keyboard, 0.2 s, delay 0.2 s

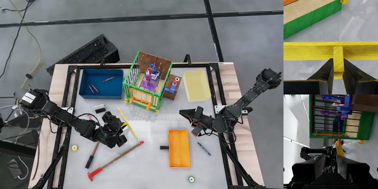R 187 835 268, -90 15 42, 17 98 1, 26. L -108 951 233, 64 64 42, 55 1 -84, 10. Camera 1026, -1 92 40, 100 1 0

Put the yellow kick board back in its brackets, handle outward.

L> d25 r2 w29 q12 x10
